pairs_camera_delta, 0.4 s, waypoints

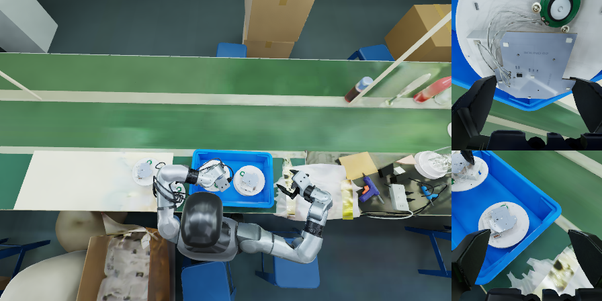R 255 119 825, -58 -35 74, 72 -64 26, 82. L -64 105 921, -17 13 98, -81 55 -21, 76. Camera 1041, 2 -33 -94

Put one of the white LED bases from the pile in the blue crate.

R: position x=+0 y=+0 z=+0 rotation rx=-0.1 ry=-0.1 rz=-0.1 | L: position x=-1 y=+15 z=+42 rotation rx=+0.2 ry=+0.3 rz=-0.1 grip=-14
